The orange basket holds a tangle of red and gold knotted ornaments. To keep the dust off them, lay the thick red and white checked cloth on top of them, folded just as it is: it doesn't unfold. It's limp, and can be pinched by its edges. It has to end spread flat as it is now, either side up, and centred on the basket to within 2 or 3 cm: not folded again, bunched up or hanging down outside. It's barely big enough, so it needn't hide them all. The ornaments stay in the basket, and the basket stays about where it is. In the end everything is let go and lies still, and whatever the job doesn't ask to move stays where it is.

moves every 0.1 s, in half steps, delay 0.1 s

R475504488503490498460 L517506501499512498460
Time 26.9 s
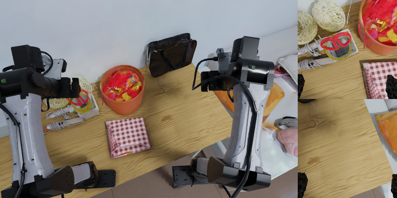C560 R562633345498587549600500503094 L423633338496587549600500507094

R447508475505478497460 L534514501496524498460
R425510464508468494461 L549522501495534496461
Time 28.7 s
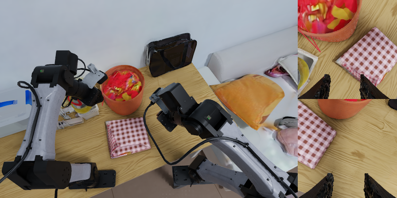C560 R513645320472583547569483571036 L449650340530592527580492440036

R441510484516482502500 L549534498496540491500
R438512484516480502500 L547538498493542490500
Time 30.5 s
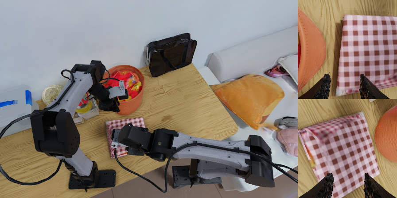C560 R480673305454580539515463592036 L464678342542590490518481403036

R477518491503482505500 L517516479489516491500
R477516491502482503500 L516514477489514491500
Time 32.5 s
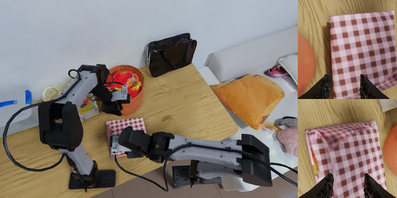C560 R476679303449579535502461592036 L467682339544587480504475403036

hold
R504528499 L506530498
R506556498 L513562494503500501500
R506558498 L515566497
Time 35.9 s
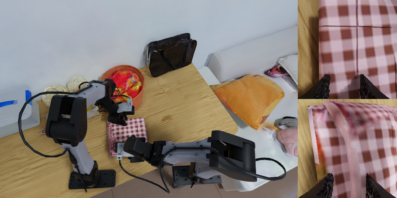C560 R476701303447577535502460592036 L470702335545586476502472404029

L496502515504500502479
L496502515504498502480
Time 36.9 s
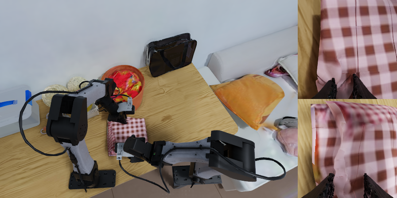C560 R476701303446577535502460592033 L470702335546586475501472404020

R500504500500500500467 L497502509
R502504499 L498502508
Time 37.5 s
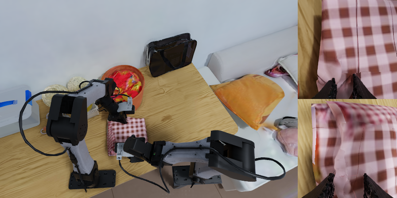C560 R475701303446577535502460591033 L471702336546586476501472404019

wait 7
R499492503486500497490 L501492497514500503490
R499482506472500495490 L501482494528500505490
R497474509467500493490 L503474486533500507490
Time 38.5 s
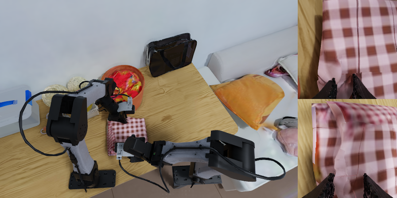C560 R475700303446577533502462592033 L471703336546586478502474403019

R497468509468498492490 L502464484532500508490
R495466511479498495490 L503464476516500506490
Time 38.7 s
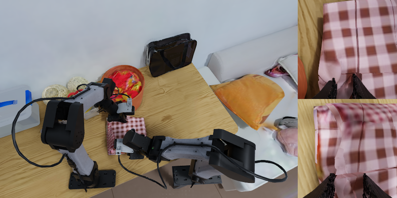C560 R475699304448581526502470595030 L470701337544589488502486401018

R496466512489498498472 L504468463
R501468509493500497480 L506466455493500500490
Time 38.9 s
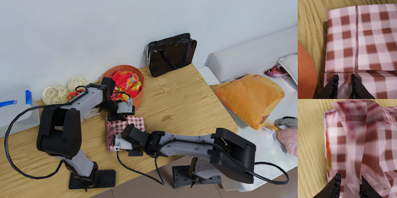C560 R475697305448583522501474597020 L470698338542591495502493400018

R498458511497502499480 L505462453492500498490
R495460511498504501480 L503466455492500498490
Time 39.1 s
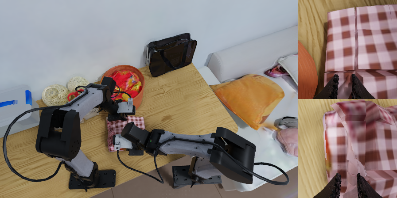C560 R475696305450584520499477597020 L471697338542591496503494400017

R493464512 L502472456490502499490
R493466512502504506490 L503478457489502498490
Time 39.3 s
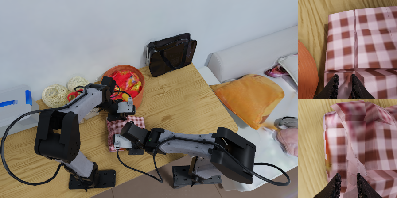C560 R475696305451585519498477597020 L471696338542591497503495400017

R492466513502504506490 L503480457489502498490
R490466514503504508490 L502480460489502498490
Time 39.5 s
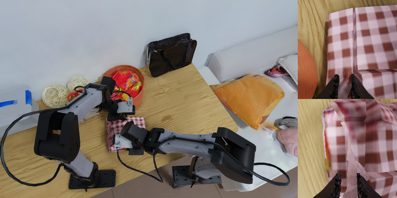C560 R476696305451585519498477597020 L471696338542591497503495400016

R490466514503506508490 L502480460489502498490
R489468512503506508490 L502484460489502498490
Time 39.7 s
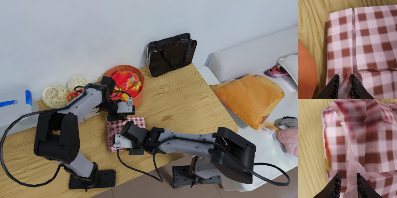C560 R476696305452586519498478597020 L471695337542591497503495400016

R489470512504504509490 L503490464487502499490
R489472512504504509490 L504498466487502499490
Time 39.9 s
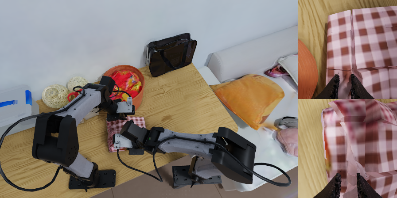C560 R476695305453586518498478598020 L471693337542591498503496400016

R488476511504504509490 L503502472487502499490
R486482507503502508490 L503502479492502498486
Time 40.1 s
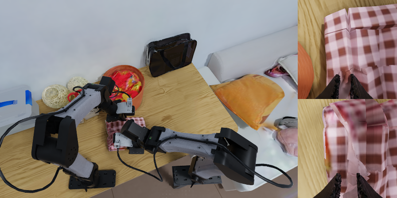C560 R476694306452586519499478598020 L470693335541591495503494400015

R486488504503500508490 L503502483493502497486
R491494504503500505490 L505502489496502498486
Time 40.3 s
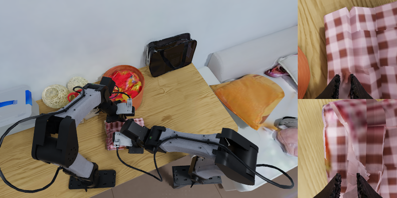C560 R476692306451585519500478598020 L470693333541591493503491400015

R491496501 L504500499
R491498501 L507498503
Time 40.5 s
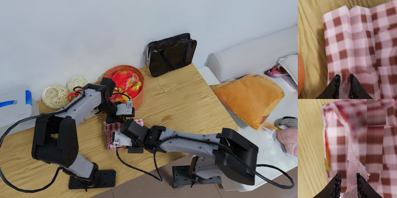C560 R475692306451585519501478598020 L470693332540591492503489401014

R494498502 L505500504
R494498502 L505500504
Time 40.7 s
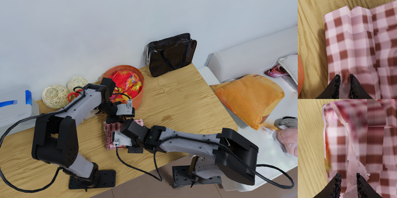C560 R475692307450585520501478598020 L470693332541591491503489401014

R496500501 L502500503
L503500505
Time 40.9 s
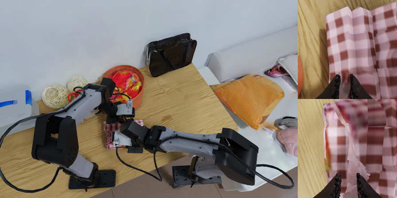C560 R475692307450584520501478597020 L471693332541591491503489401014

L501500504
L502500506
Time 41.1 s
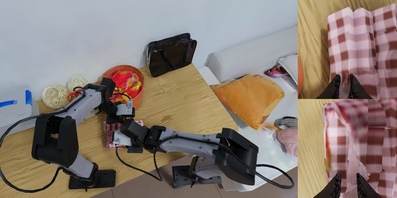C560 R475692307450584520501477597020 L471693332541591491503489401014

L501500504
L501500504
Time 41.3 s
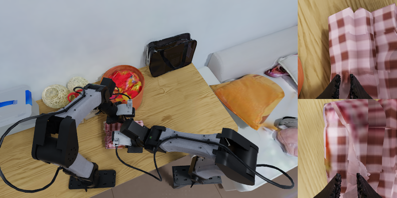C560 R475691307449584520501477597020 L471693332542590491503489401014

L501500504
L501500504
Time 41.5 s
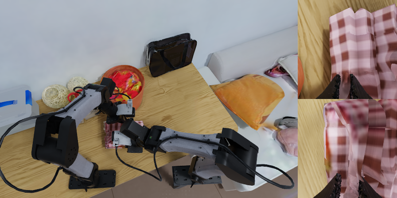C560 R474691307449584521501477597020 L471693332542590491503489401014

R502504499
R502504499
R504504499
R503504498
R503504498
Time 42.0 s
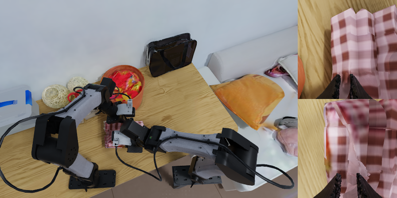C560 R474691307449583521502477597020 L471693332542590492503490401014

R503476498 L498472501
R504448499 L498446501
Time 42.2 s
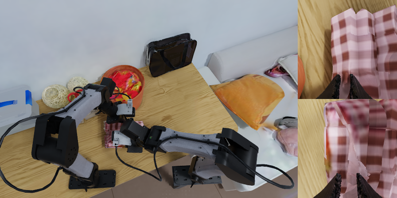C560 R474691307449583521502476597020 L471693332542590492503490401014

R506402501499496498490 L499400506500496500490
R508364504499492498490 L498366508502492499490
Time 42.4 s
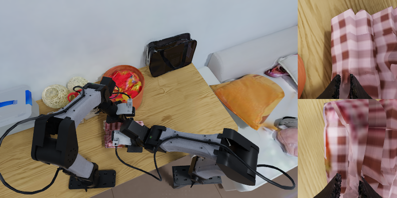C560 R474689307449583521502476597020 L471690333542590492502490401014

R518348509501480497490 L494348513503482501490
R531354513500470493490 L491346516501474502490
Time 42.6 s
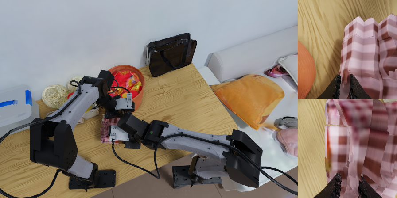C560 R473677310447581523504475597020 L471680335542590495503493400013

R534376530502460489490 L483364533499466503490
R532390541503452491490 L479382551501462504490
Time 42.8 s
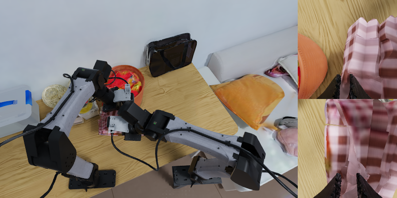C560 R474664315446580525502472596020 L472666338544590502508498400013

R522428550503452491490 L472426562497464507490
R511464553503452491490 L468468567494466509490
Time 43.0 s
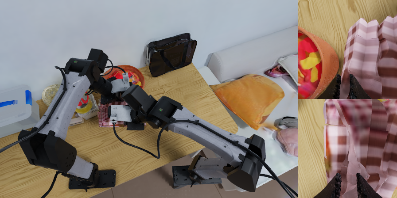C560 R476654321444579524496469595020 L472654344545589511515505401013

R505486550503454491490 L464498568491468511490
R500490529501462494490 L466508549491474511490
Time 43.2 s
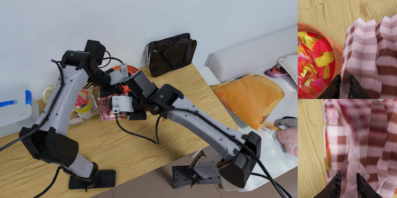C560 R477651328444580521488467594020 L471651349544588515522506403013

R496486537504464499490 L464504558496474512490
R492484546507464503490 L461506567500474514490
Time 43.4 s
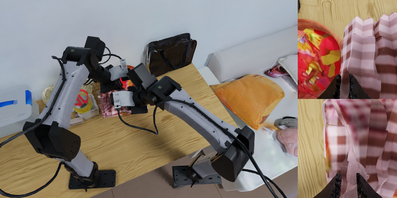C560 R477651332444581519482466592020 L470650353543589517526506404012

R490484567508464504490 L457506587504472514490
R490488550505470504490 L461512574502476513490
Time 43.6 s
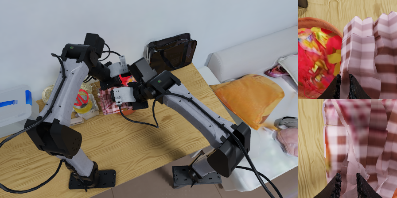C560 R477651337443580517477464590020 L469649358541589521530508405012

R487490552506470506490 L459516576504474514490
R487488557507468507490 L457518579504472514490
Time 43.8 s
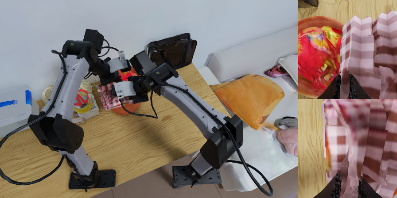C560 R477651343443580516472462588020 L468649363539589524534511407012

R483488572508466509490 L453516594510470515490
R486490558507472510490 L456518582506474513490
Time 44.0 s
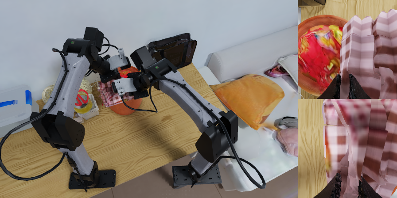C560 R476651349441580515468460586020 L466649368536589528538514408012

R485490553507470510490 L455522581506474513490
R485488556506470513490 L454522582506472516490
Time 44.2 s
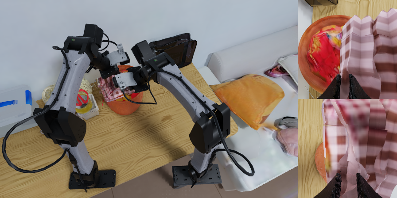C560 R476652355440579514464458583020 L465649374534588532542517411012

R481488566506470513490 L449520589508470516490
R484492554504472514490 L454522582507472514490
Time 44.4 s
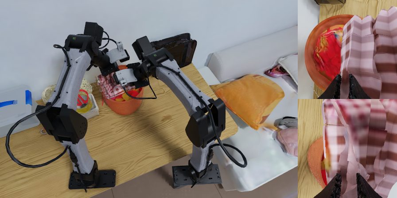C560 R475652361439578514461455580019 L463649379531588537545520413012

R485494539503474512490 L456528568503476512490
R489492527501476512490 L460528556501478512490
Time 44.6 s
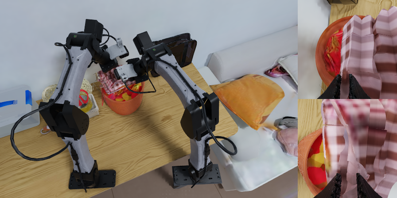C560 R474653367438577513458453578019 L461650384528587541549524416012

R488488522501478512490 L462524552501480512490
R490488517498480511490 L464524546501480512490
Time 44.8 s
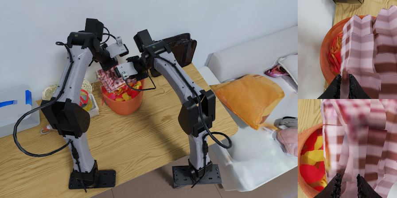C560 R474653370437577513456451575019 L461650387526587543551525418012

R489488509496480512490 L465526541498482511490
R491488504496482512490 L467528537498482511490
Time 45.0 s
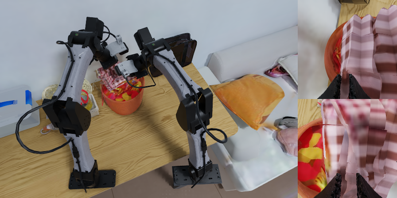C560 R473653373436576512454450574019 L460650390524586544552527419012

R491490501494484513490 L467528534497484509490
R490490499493484512490 L466530532497484509490
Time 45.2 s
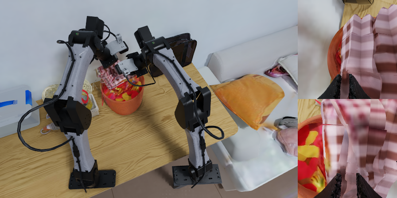C560 R473653375436576512453449572019 L459650391523586545553528420012

R491490501493484512490 L466528535498484511490
R491490497493486512490 L468528531497486509490
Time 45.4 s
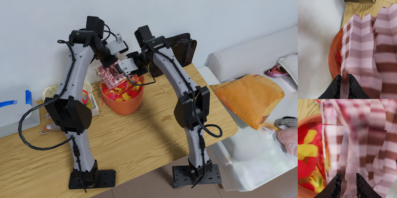C560 R473654376436576512452449571019 L459650392522586546554529421012

R492490491492486513490 L470528527497486509490
R493488486491488511490 L471528522496488508490
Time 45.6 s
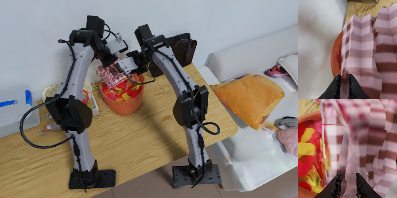C560 R473654377435575512452448571019 L459650393521586547555529422012

R492488484491488511490 L472526519496488508490
R492490484491488511490 L471526517496488508490
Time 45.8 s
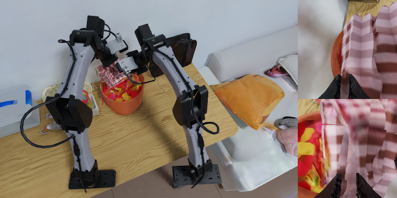C560 R473653378435575511452448570019 L459651394520586547555529422012

R492490484491490511490 L472526516496488508490
R493494483491490511490 L476524514496490508490
